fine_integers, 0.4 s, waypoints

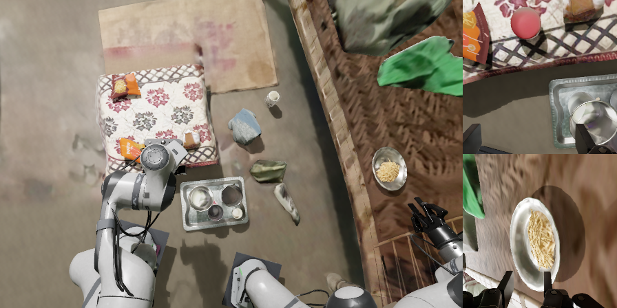R 481 -698 483, 72 33 -61, -63 -8 -77, 33. L 327 222 349, -4 -2 -100, 30 -95 0, 88. Camera 289 115 1386, 17 -10 -98, 28 -95 15
48134,-69816,48252,-17960,14106,-5115,3333,32723,22179,34947,30929,4743,-695,8840

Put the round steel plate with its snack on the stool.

48040,-69744,48372,-17954,14061,-5229,3400,29987,29669,37992,30557,7700,-291,8836
